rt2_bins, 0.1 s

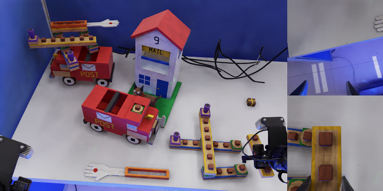R 358 -363 81, 58 3 -82, 5 -100 0, 31. L 254 262 151, 58 -1 -82, -26 -95 -17, 44. Camera 8 -6 701, 68 -4 -73, -2 -100 3

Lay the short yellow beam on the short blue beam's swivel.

0 127 129 128 128 128 128 255 128 128 128 128 128 128 122
